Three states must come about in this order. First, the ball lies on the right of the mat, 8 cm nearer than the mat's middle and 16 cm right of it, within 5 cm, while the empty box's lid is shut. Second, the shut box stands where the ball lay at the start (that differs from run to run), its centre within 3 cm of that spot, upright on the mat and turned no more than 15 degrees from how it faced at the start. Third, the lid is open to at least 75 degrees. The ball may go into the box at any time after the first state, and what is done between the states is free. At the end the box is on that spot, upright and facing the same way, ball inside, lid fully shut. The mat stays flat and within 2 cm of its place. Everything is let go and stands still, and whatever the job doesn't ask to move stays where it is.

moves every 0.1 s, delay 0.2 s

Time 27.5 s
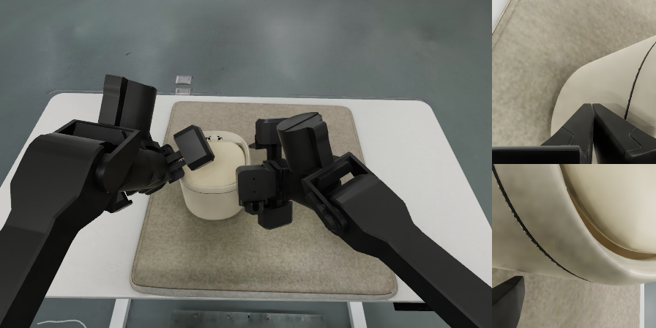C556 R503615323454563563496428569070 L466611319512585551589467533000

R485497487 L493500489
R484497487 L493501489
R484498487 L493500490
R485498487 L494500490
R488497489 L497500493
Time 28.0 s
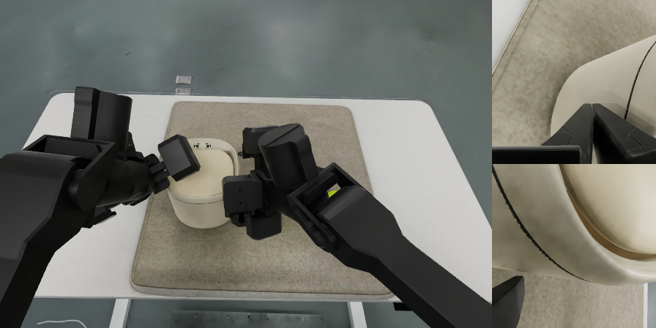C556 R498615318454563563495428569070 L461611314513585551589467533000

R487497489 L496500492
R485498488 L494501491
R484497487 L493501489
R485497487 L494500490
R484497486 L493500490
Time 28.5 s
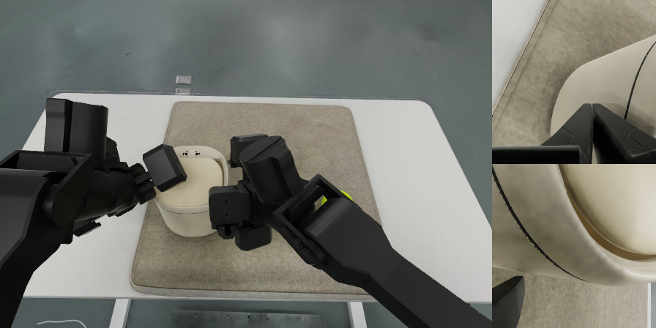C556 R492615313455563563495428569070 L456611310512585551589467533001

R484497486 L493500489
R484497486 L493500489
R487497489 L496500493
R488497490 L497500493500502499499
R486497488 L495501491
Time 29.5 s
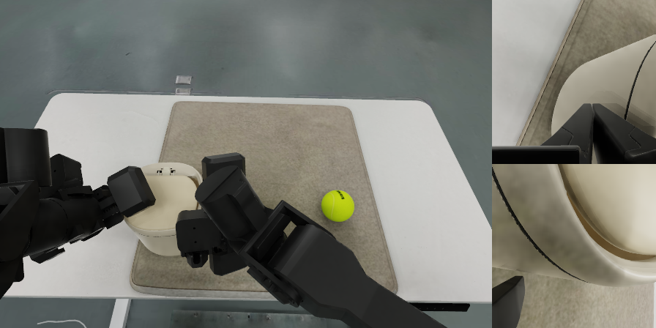C556 R482614304455563563495427568070 L446611300513585551589467533001

R488497489 L496500493
R489502491 L499505494
R489507491 L499509495
R488510490 L497512494
R490506493 L500508496
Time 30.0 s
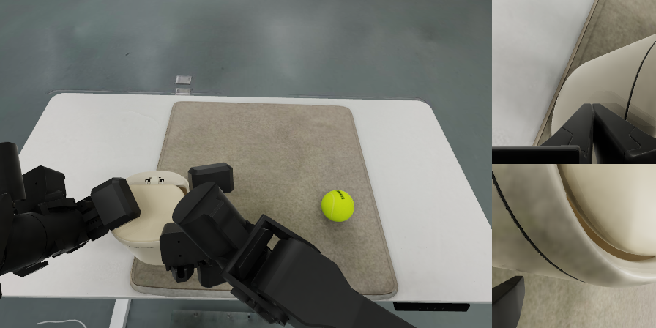C556 R479616300456563564495427568070 L443613297513585551589467533001

R493505495 L503507498
R495505496 L504508500
R495504497 L504506500
R495503497 L504504500
R500503497 L500502498
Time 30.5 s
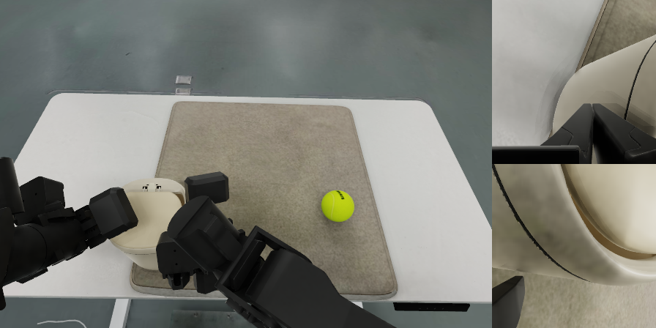C556 R478618299455562565496426567070 L441616296512584553589468532001

R505502497 L495502497
R509499498 L492499498
R512496500 L489496498
R513494501 L487493499
R510495501 L490494498
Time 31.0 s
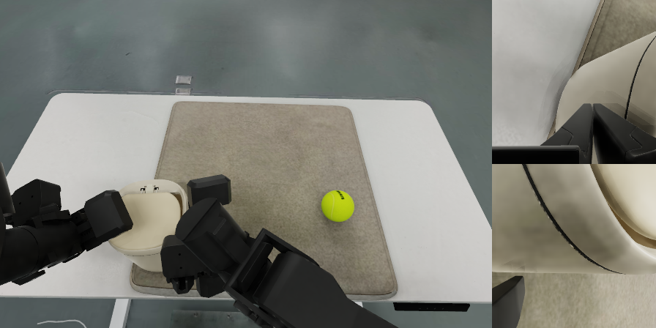C556 R480618298452562562495427568070 L439616295516584551588464530001

R507494497 L494492498
R507490494 L497489498
R508488493 L498486498
R508489493 L498486497
R505493495 L499492498500499500499
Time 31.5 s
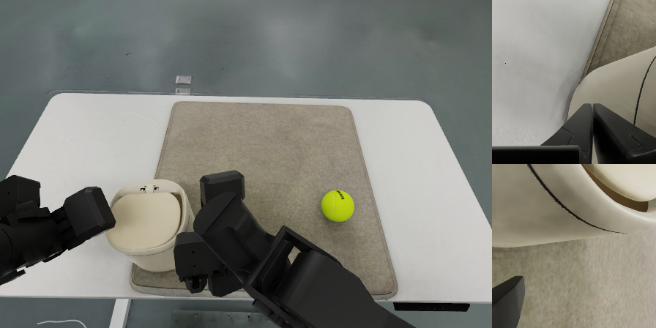C556 R484613297452562562495427568070 L436610294517584551588464530001

R508496499499501500500 L502492498
R512497501498502500500 L504490498499499500499
R515496502497503500500 L505488497
R515496501498503500500 L505488497499498500499
R515496501498503500500 L505487497
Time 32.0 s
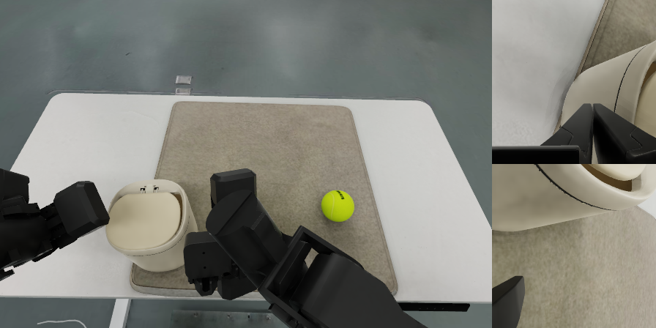C556 R489611296454563562496429570070 L437606293516585551588465531001

R514497501498503500500 L504489497499498500499
R514498501498503500500 L507494497
R514498500497503500500 L510497498
R515499500497504500500 L512499497
R515498500497504500500 L513498498
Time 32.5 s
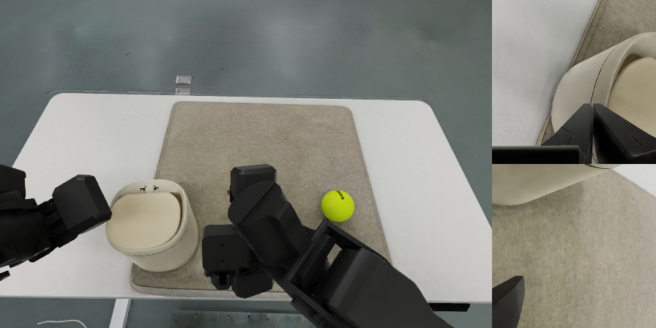C556 R496610297457565562500431572070 L440602292515585550587465534001

R516499500498504500500 L513498498
R516498500498503500500 L512499497499499501499
R515498500497503500500 L512499497
R515498501497503500500 L513498497
R510498500 L508499498
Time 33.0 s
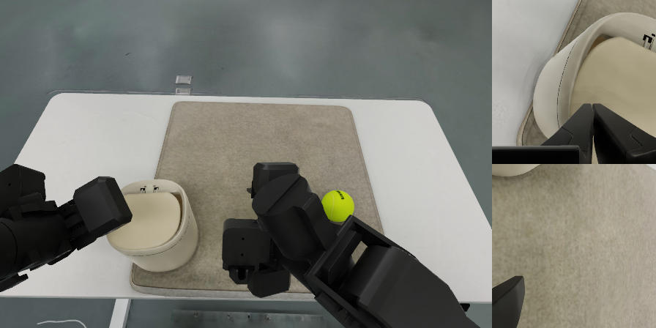C556 R504609297462569562505435576070 L447601290513586549588467534001

R509499499499502500500 L507499499
R510499498498502500500 L508499498
R511499498498503500500 L510499498500499500499
R510499499498503500500 L508499498
R508499499 L507499498
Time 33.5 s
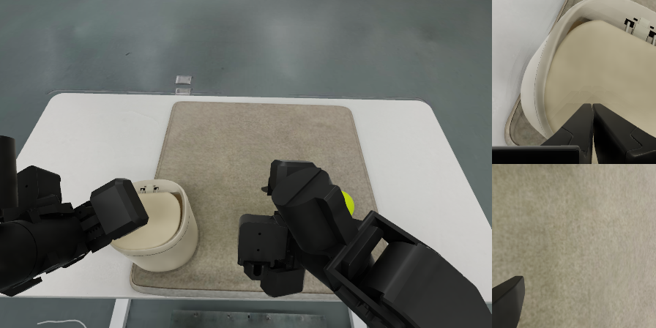C556 R509608296464570561508437577070 L452601289513586550587467535001

R508499499498502500500 L506499499
R508500498 L505499499
R507499499499502500500 L505499499
R506499499 L505499499
R505499499 L504499499
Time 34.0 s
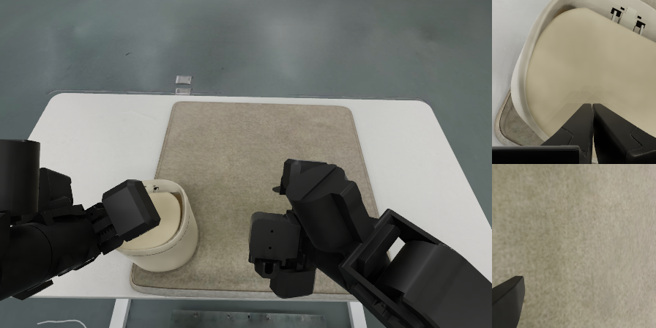C556 R513607296466572561511439578070 L455600289513586549587467535001

R505499499499501500500 L504499499
R505500499 L504499499
R504499499499501501500 L503499499
R504500499 L503500499
R504500499499501500500 L503499499
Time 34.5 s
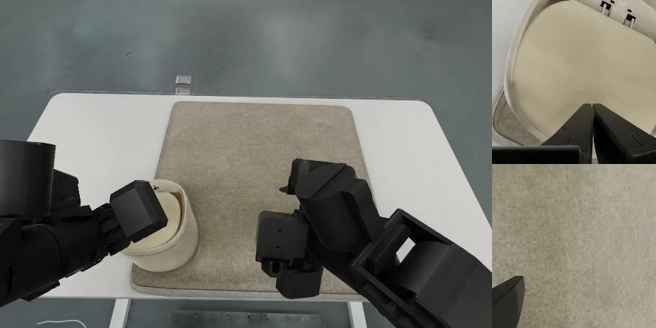C556 R515607296467572561512439579070 L457600288513586549588467535001

R504500499 L503499499499499500499
R504499499499501500500 L503499499
R504499499 L503500499
R504499500499502500500 L503500499
R504500500 L503500499
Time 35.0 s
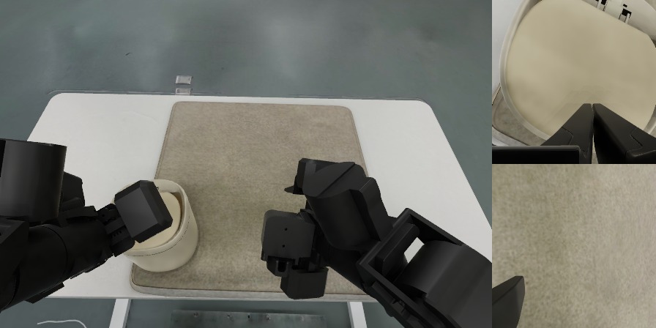C556 R517607295468573560513441579070 L458600288512586549587467536001

R504499499 L503499499
R503500500 L502499500
R501500500
hold
hold
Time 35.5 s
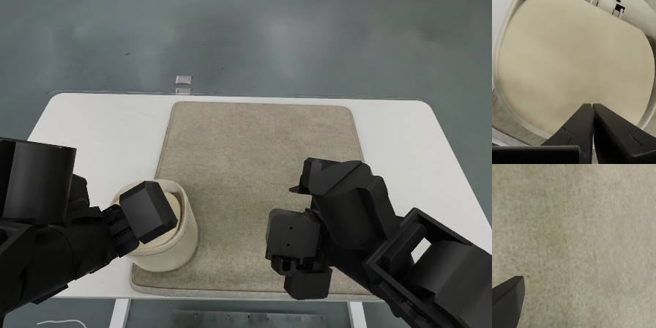C556 R518606295468573560515441580070 L459600288512586549587467536001

hold
R506500498499502500500 L500506501
R512499496498503501500 L501511502
R515499496497504501500 L502514502
R515499496497504500500 L502513502501500500499
R513499496497503500500 L502512502
R512498496498503500500 L501512501
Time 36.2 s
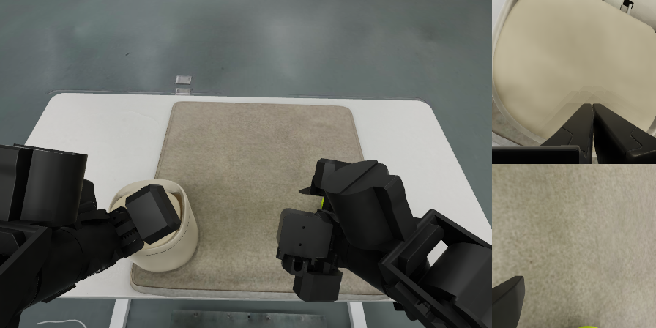C556 R523606294471575559518444581070 L460604289512586549587467536001

R511498496498503501500 L500512500
R511499496498503501500 L500512500
R511498496498503501500 L500512500
R511499495498503500500 L500509500
R510500495498503500500 L500506499
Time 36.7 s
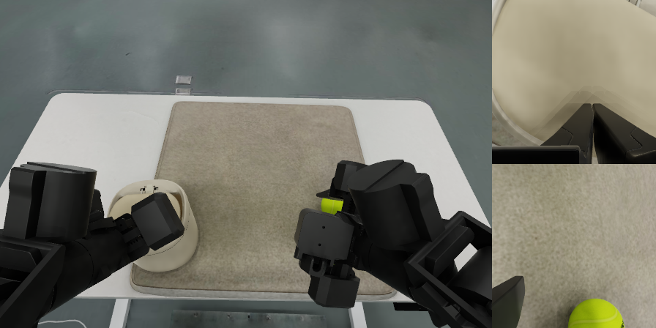C556 R529606292473577558523447582070 L460607289513584553587465535001

R511499494498504501500 L500499499
R513498493497504501500 L500493498
R513498492497504501500 L500489498
R513499492497504500500 L500488497
R513500493497504500500 L500487498
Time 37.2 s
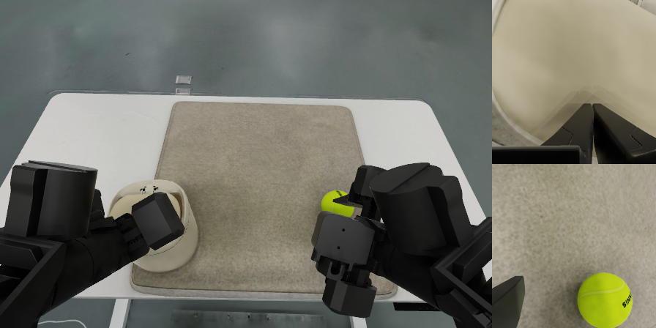C556 R535605288477580555529451582070 L460606289512586550587467536001

R512499494498503501500 L500488498
R511499494498503501500 L502491496502507504499
R510499493498504501500 L503492494504513507499
R510499493498504500500 L503493492505516509499
R510499493498503500500 L503493493505516510499
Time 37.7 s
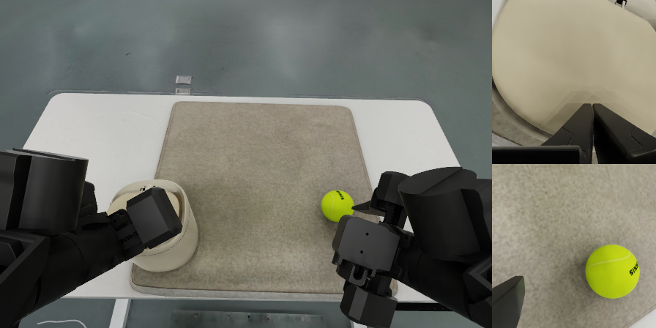C556 R541605285479582554534455582070 L461602287512585551591470528001

R510499493498503501500 L503493493505516510499
R510499492498503501500 L503492493505515510499
R509500492498503501500 L503493492505515510499
R509500492498503501500 L503493492505515510499
R509499492498504501500 L502493493505515511499
